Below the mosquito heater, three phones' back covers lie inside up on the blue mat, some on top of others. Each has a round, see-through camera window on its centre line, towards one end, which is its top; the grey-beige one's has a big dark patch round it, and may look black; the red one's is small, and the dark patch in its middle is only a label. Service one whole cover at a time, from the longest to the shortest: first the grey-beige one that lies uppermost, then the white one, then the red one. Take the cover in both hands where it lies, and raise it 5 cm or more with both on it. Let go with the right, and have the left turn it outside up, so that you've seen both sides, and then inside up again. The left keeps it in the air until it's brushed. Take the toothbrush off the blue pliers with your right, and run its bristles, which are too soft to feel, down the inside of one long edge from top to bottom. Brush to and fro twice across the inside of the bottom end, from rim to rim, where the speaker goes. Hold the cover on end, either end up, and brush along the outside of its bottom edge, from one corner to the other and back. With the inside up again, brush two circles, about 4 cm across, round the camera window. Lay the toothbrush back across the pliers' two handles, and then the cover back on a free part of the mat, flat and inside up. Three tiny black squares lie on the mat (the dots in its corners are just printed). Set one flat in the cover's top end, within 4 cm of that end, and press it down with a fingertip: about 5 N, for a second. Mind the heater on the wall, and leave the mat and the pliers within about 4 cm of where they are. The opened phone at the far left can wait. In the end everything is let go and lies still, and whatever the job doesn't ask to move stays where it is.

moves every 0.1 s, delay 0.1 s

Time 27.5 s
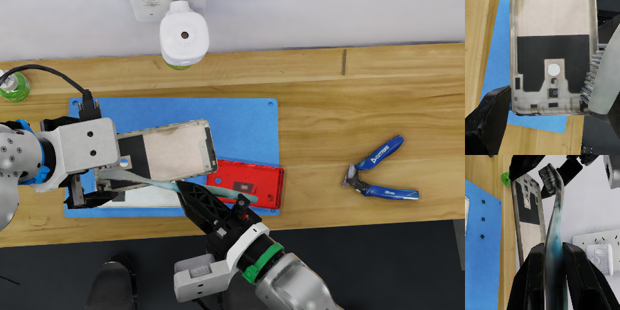C579 R493662275429528564502409542015e560659216 L471672283553584510519500402071e426638242

hold
hold
R497506498500503500490
R494513496499506501490
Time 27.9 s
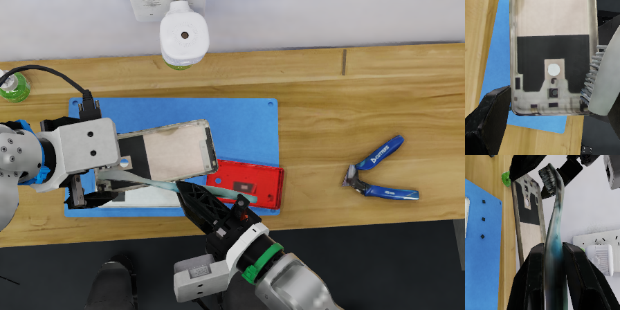C579 R492663275429528565502409541015e559659216 L471672283553584510519500402071e426638242

R495518496499505501490
R498519497
R499516498
R499514497
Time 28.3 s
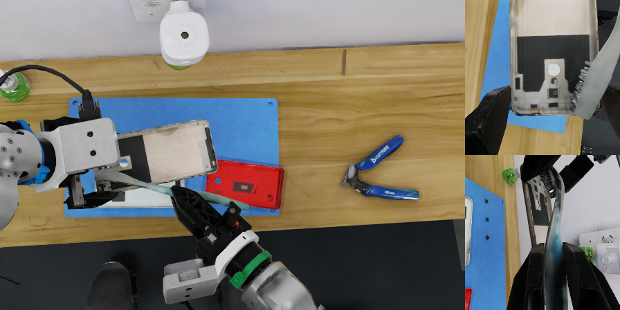C579 R491667274432527568505409541015e557661213 L471672283553584510519500402071e426638242

R499510497
R499508497
R501506498
R503506498
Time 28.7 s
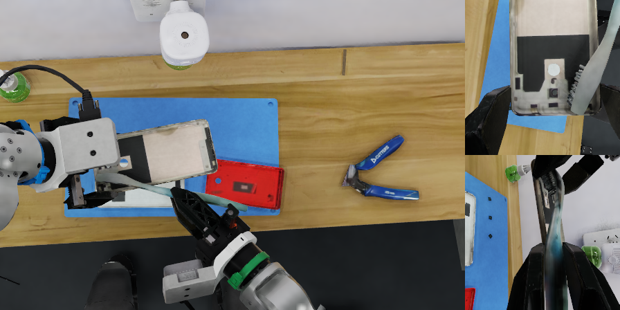C579 R491670274432527568504408540015e557660213 L471672283553584510519500402071e426638242

R509505498
R515505498
R520503500
R522499502
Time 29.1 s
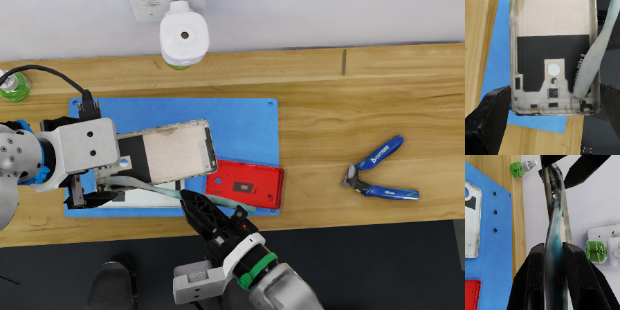C579 R494672274432528568503409541015e560658212 L471672283553584510519500402071e426638242

R524497504
R525497504
R525497506499499503490
R525497507499497503490
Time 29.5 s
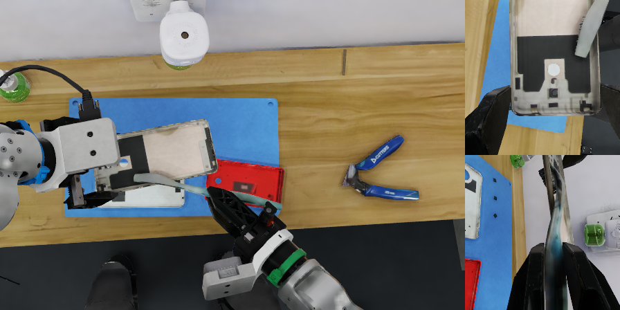C579 R503672275432528567503409541015e567653212 L471672283553584510519500402071e426638242

R526500509499496506490
R527500510500495508490
R519499508500497507490
R518500508500497508490
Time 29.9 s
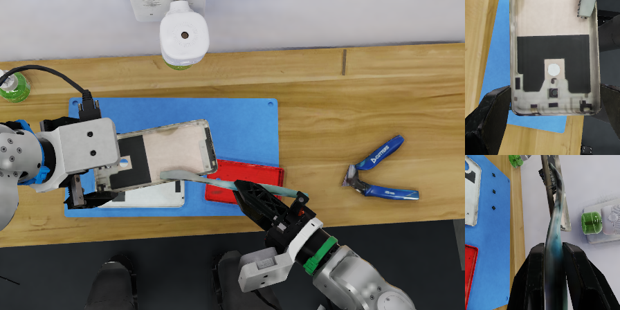C579 R511673277426525563505409541015e573647214 L471672283553584510519500402071e426638242

R517501508500497509490
R519503509499497508490
R514501507499499506490
R513501506499499506490
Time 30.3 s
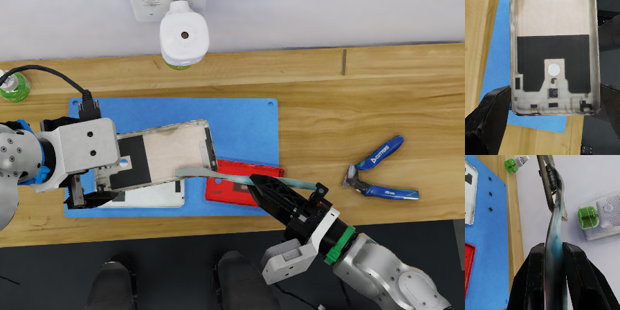C579 R515674279421518559510410541015e574645218 L471672283553584510519500402071e426638242

R512501506500499506490
R512502507500499506490
R512502507499499506490
R510501506499500505490
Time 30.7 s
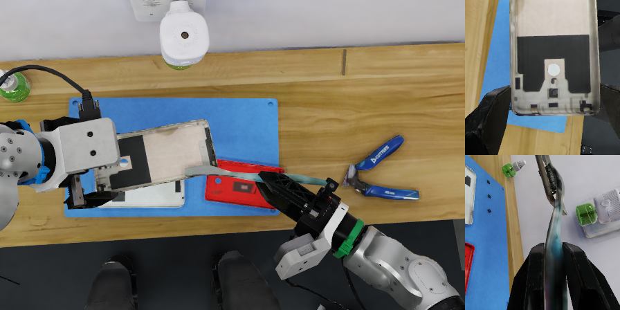C579 R518675280418513556514410542015e574646220 L471672283553584510519500402071e426638242

R510500506499500505490
R510500506500500505490
R509499506500501504490
R507499505
